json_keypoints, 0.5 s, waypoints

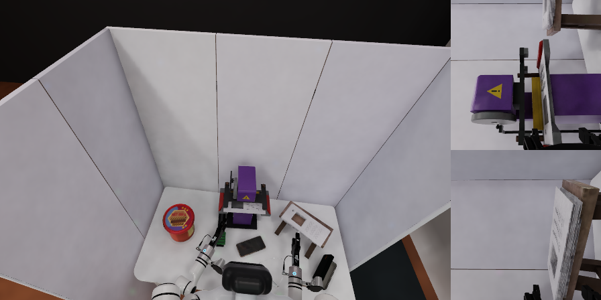R 347 -275 227, 99 -17 0, 0 0 -100, 63. L 397 81 237, 90 -44 0, 0 -1 -100, 63. Camera -96 63 1319, 68 3 -73, 6 -100 1
{"right": {"points": [228.3, -255.2, 226.4, 346.5, -275.0, 268.5, 346.9, -275.2, 185.3]}, "left": {"points": [289.1, 133.9, 236.7, 396.7, 80.7, 195.5, 396.8, 81.1, 278.3]}}

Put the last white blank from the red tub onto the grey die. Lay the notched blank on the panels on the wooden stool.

{"done": true}
